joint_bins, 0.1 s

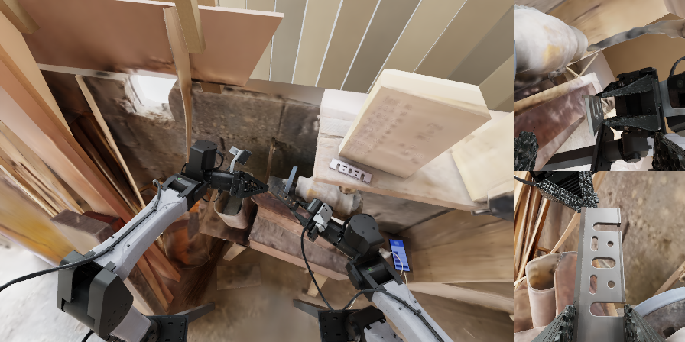R joints 17 61 31 14 -29 -19, 311 -131 216, 67 70 -24, 74 -64 19, 29. L joints -25 108 88 -13 65 -28, 362 -29 254, -8 -97 -23, -53 -15 83, 67. Camera 110 -3 785, 50 -2 -87, -2 -100 1

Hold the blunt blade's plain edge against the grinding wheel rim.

128 128 128 128 128 128 0 126 130 128 132 126 121 185
